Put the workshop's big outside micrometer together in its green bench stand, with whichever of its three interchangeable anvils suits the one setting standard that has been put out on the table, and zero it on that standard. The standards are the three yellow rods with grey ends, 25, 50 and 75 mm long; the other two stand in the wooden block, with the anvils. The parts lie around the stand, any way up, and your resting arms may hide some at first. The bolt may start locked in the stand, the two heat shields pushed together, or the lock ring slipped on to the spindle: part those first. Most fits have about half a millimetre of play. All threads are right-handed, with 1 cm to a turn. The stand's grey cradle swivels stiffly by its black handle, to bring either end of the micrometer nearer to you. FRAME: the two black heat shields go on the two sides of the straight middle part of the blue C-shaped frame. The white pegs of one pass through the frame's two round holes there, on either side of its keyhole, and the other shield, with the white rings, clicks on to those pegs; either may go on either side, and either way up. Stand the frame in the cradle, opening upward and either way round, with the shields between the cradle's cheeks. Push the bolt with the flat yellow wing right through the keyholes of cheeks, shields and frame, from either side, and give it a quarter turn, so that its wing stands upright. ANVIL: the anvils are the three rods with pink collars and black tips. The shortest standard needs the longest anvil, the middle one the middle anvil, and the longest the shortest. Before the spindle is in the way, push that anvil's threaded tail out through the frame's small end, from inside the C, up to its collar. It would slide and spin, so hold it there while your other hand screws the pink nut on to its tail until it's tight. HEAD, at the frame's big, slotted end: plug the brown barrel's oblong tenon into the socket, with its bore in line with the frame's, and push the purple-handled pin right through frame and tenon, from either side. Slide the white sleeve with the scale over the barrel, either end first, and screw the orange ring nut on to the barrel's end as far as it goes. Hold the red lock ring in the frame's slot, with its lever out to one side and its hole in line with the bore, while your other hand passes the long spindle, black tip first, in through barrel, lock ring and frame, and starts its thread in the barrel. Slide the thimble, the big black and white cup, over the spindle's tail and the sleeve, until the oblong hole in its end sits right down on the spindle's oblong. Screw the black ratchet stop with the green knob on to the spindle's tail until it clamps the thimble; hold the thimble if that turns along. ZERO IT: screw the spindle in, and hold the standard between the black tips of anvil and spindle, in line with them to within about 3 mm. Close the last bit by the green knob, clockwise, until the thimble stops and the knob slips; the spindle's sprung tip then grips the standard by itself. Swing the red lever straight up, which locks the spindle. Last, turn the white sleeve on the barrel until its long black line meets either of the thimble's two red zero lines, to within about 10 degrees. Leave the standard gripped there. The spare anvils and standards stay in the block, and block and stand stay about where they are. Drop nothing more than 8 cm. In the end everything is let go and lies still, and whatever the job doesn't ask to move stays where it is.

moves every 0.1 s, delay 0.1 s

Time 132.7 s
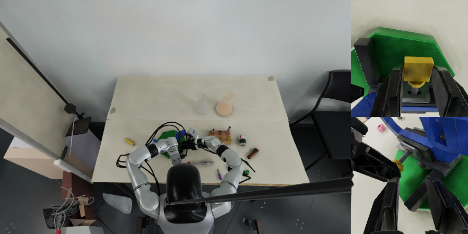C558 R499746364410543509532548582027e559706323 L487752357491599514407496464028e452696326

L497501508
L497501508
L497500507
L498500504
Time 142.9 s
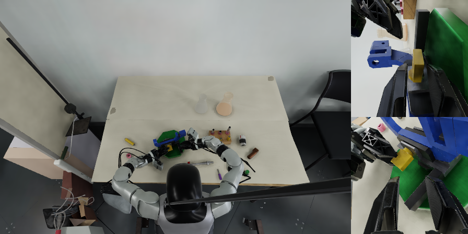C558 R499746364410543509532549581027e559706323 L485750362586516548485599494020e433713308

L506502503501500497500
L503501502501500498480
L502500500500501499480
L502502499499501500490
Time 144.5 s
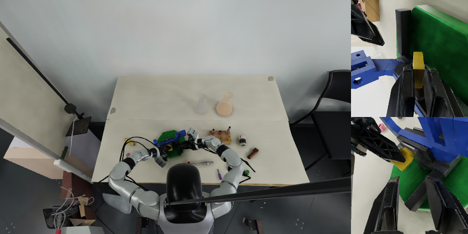C558 R499746364410543509532549581027e559706323 L486751363569559542444580480010e432704310

L499502499493500520491
L499502499492499520491
L499502499492499520491
L499502499493499520491
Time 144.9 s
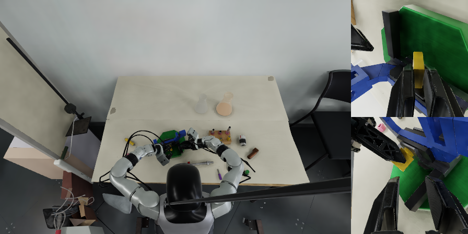C558 R499746364410543509532549581027e559706323 L486752363552578535426562473010e434700313

L499502499493499521491
L498502499493499521491
L498502499493499521491
L498502499493499520491
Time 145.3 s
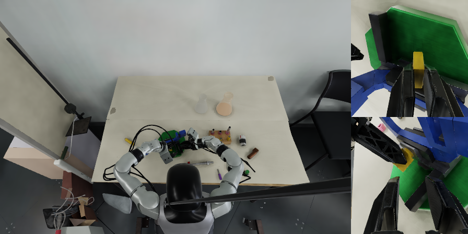C558 R499746364410543509532549581027e559706323 L486752363531591528413539469010e439697318

L498502499493499520491
L498501499492499521491
L497501499492499521491
L497501499493500521491
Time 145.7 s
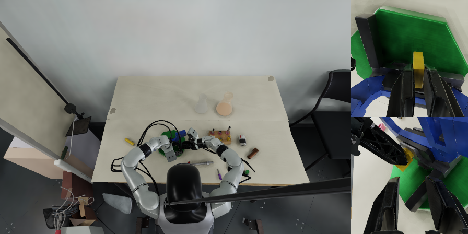C558 R499746364410543509532549581027e559706323 L485752363507598520407513466010e447696323

L497501499493500520491
L497500500493500521491
L497500500496499513491
L497500500498499506491
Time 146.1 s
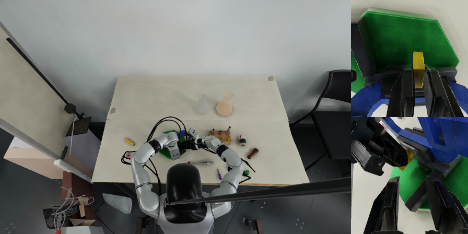C558 R499746364410543509532549581027e559706323 L485752362484598511407488466010e457695327

L498500500500500502514
L499500500500501502509
L499500500500501501505
hold
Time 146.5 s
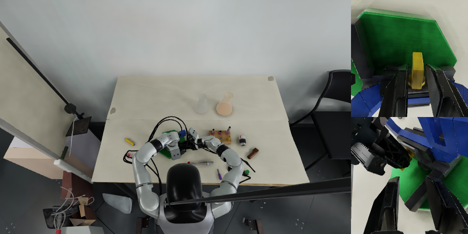C558 R499746364410543509532549581027e559706323 L485752362481598510407486466018e459695328

hold
hold
hold
hold
